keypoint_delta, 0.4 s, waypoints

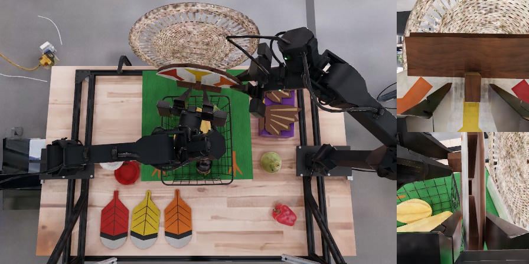R 102 586 211, -79 60 12, 17 4 98, 15. L 1 598 195, 19 28 94, -98 4 19, 30. Camera 920, 1 99 13, 100 -1 0

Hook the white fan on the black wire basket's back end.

R499512507500499504492497474 L494492477497500501506499499
